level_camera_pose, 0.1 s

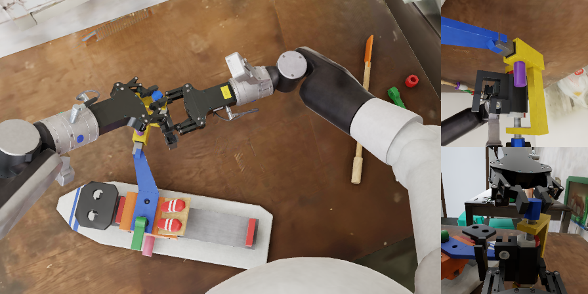R -101 841 309, -93 -3 -36, -36 -6 93, 46. L -114 748 309, 66 52 53, -62 -2 79, 19. Camera 979, 0 96 28, 100 0 0
R475710327407497464464494593046 L472687327566552553438498579019

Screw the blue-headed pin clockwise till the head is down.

R475710327407497464464494593001 L471688327573553542451499587014
